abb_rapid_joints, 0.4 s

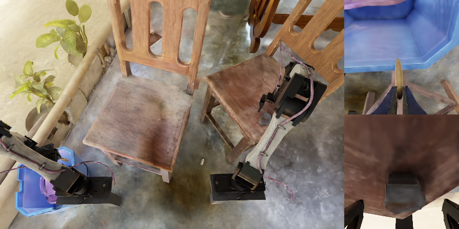R joints -33 134 104 -80 0 1, 304 -504 536, -29 19 -94, -55 -84 0, 80. L joints 59 132 49 -10 10 -46, 168 529 364, 12 -13 -98, 96 26 9, 5. Camera -134 -44 1367, 47 -1 -88, -2 -100 0
T_ROB_R: MoveAbsJ [-32.6,133.7,103.9,-80.3,0.1,0.6], vmax, fine, tool0;
T_ROB_R: g_MoveTo 79.6;
T_ROB_L: MoveAbsJ [58.5,131.9,49.1,-10.1,10.0,-45.6], vmax, fine, tool0;
T_ROB_L: g_MoveTo 5.1;

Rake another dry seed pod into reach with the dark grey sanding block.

T_ROB_R: MoveAbsJ [-32.8,121.4,86.7,-65.7,0.1,0.1], vmax, fine, tool0;
T_ROB_R: g_MoveTo 77.7;
T_ROB_L: MoveAbsJ [59.1,147.7,55.3,-2.1,5.0,-44.5], vmax, fine, tool0;
T_ROB_L: g_MoveTo 0.0;
